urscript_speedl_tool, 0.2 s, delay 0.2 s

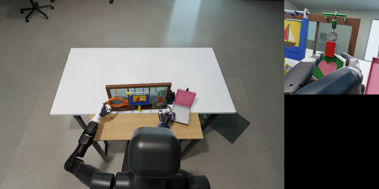R 165 1025 590, -32 -29 90, 95 -15 28, 36, tips 2 88 169, 1 142 182, -12 97 120, -32 101 120, -51 103 118. L -196 1036 599, 96 -7 27, -27 -1 96, 13, tips -13 113 154, -13 153 160, 5 116 106, 20 117 104, 41 119 104. Camera 1200, 1 83 56, 100 -1 0

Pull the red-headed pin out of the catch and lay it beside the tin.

speedl(in_tool([0.000, 0.000, 0.000, 0.00, 0.00, 0.00]), a=5) # right
rq_move(136) # right
set_thumb([0.000, 0.000, 0.000]) # right
set_index([0.000, 0.000, 0.000]) # right
set_middle([0.000, 0.000, 0.000]) # right
set_ring([0.000, 0.000, 0.000]) # right
set_little([0.000, 0.000, 0.000]) # right
speedl(in_tool([-0.004, 0.000, 0.001, 0.00, 0.00, 0.00]), a=5) # left
rq_move(255) # left
set_thumb([0.000, 0.000, 0.000]) # left
set_index([0.000, 0.000, 0.000]) # left
set_middle([0.000, 0.000, 0.000]) # left
set_ring([0.000, 0.000, 0.000]) # left
set_little([0.000, 0.000, 0.000]) # left
